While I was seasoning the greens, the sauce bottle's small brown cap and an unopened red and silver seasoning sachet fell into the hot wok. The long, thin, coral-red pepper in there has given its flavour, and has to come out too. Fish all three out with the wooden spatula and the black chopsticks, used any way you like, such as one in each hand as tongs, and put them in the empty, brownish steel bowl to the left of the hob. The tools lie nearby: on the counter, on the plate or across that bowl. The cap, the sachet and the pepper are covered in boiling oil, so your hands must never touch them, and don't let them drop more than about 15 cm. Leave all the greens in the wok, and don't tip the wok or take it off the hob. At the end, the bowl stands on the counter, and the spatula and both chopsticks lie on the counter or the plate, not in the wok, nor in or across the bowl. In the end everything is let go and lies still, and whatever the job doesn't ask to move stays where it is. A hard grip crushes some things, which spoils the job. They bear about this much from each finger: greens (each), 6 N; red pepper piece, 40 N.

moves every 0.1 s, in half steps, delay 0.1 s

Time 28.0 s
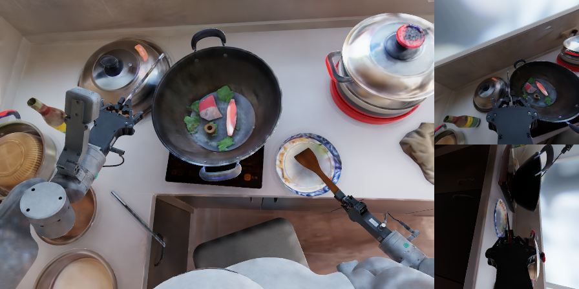C571 R552701281440524576488403521007e574642166 L436635323521541589593519469007e372619208

L606548496462528499494e523438577
L626556485451532505494e540412594
L613552472449528512494e557398588
L581538473459520514494e559404565
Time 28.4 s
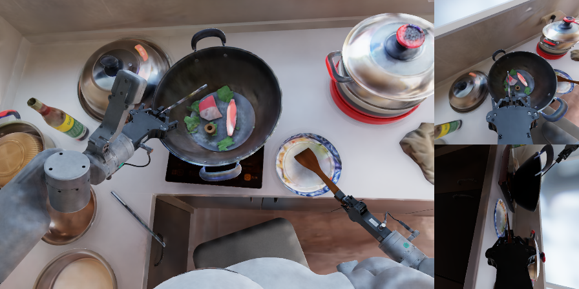C571 R552701281440524576488403521007e574642166 L456645320535565568585507448007e377609219

L542522482475510512494e546432536
L514506494490502507494e520470514
hold
hold
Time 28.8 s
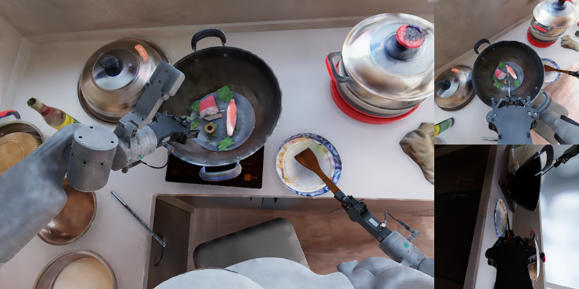C571 R552701281440524576488403521007e574642166 L464650317535576554581503442007e384597226

hold
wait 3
R499498507503500500495e503506503
R495492523506502503495e507516507
R490480545511504508495e516530515
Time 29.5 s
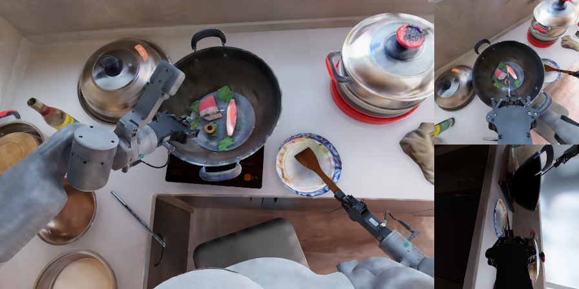C571 R552700283440522577489403520007e575644167 L464649317535576554582504442007e384597227

R486468567516506512495e525544524
R482460585519508515495e529558533
R478448601520510519495e532568545
R475436612522510524495e537576557
